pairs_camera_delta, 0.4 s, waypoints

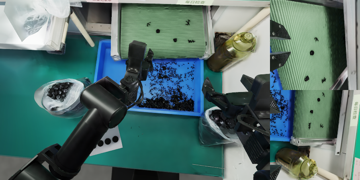R 296 -47 491, 9 -65 76, 99 -5 -16, 103. L 44 -165 623, 26 -67 70, 96 26 -11, 27. Camera 791, -7 -19 -98

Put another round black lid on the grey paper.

R: position x=+0 y=+0 z=+0 | L: position x=+46 y=-64 z=+1 rotation rx=+0.5 ry=+0.3 rz=-2.5 grip=+1
